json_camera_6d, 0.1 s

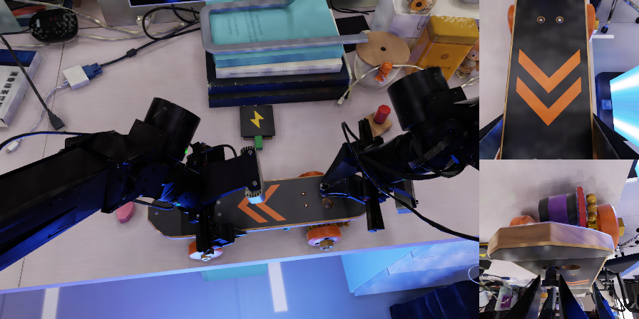R 136 41 567, -58 35 74, -7 88 -47, 16. L -6 74 574, 61 33 72, 11 86 -49, 80. Camera 605, 0 -49 -87
{"right": {"position": [0.136, 0.041, 0.567], "rotation": [0.814, 0.325, 0.482, -0.071, 0.879, -0.472], "gripper": 0.016}, "left": {"position": [-0.006, 0.074, 0.574], "rotation": [0.782, -0.381, -0.494, 0.111, 0.864, -0.491], "gripper": 0.080}}

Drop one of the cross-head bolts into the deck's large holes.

{"right": {"position": [0.136, 0.044, 0.571], "rotation": [0.814, 0.329, 0.478, -0.072, 0.875, -0.479], "gripper": 0.000}, "left": {"position": [-0.008, 0.075, 0.577], "rotation": [0.788, -0.386, -0.479, 0.121, 0.860, -0.496], "gripper": 0.039}}
